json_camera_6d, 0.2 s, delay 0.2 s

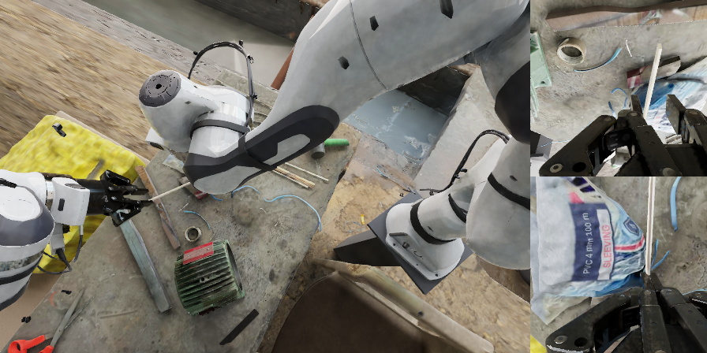R -158 -10 682, 0 36 93, 45 83 -32, 3. L -306 54 621, 45 8 89, -46 -83 31, 30. Camera 756, 0 -34 -94
{"right": {"position": [-0.158, -0.010, 0.682], "rotation": [0.891, -0.422, 0.165, 0.453, 0.832, -0.318], "gripper": 0.003}, "left": {"position": [-0.306, 0.054, 0.621], "rotation": [-0.768, 0.546, 0.335, -0.459, -0.834, 0.306], "gripper": 0.030}}

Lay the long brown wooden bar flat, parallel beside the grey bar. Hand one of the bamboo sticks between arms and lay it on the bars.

{"right": {"position": [-0.168, -0.002, 0.680], "rotation": [0.893, -0.421, 0.162, 0.451, 0.835, -0.314], "gripper": 0.000}, "left": {"position": [-0.306, 0.055, 0.622], "rotation": [-0.769, 0.546, 0.332, -0.459, -0.833, 0.308], "gripper": 0.030}}
